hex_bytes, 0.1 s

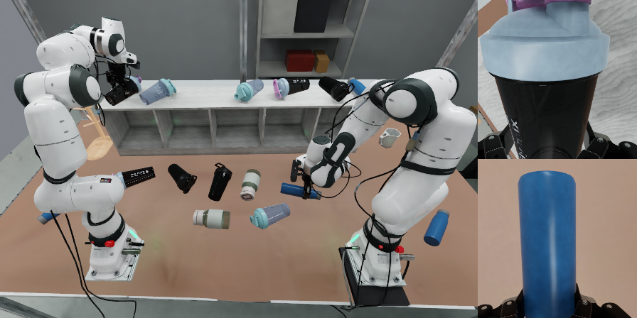R 328 946 706, 0 100 0, 26 0 97, 52. L -628 597 1098, -23 97 -5, 87 18 -46, 77. Camera 967, -1 70 71, 100 1 0

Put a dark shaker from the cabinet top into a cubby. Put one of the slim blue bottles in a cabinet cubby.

8017F28027FC8037F0DFA8008008007F78067F9958
